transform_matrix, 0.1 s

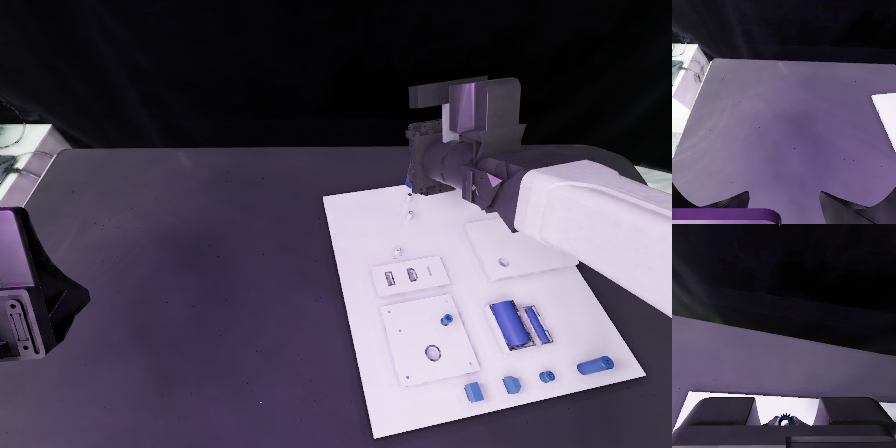R 568 -160 76, 79 13 -60, 16 -99 0, 12. L 332 256 214, 74 2 -68, 1 -100 -2, 73. Camera 215 6 491, 55 -5 -84, -8 -100 1
right matrix: 0.589 0.165 0.791 0.568 0.097 -0.986 0.133 -0.160 0.802 -0.001 -0.597 0.076; gripper: 0.012
left matrix: 0.677 0.011 0.736 0.332 -0.009 -1.000 0.024 0.256 0.736 -0.023 -0.676 0.214; gripper: 0.073

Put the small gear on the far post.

right matrix: 0.610 0.139 0.780 0.568 0.087 -0.990 0.109 -0.171 0.787 0.001 -0.617 0.063; gripper: 0.000
left matrix: 0.678 0.012 0.735 0.332 -0.009 -1.000 0.026 0.256 0.735 -0.024 -0.678 0.214; gripper: 0.074
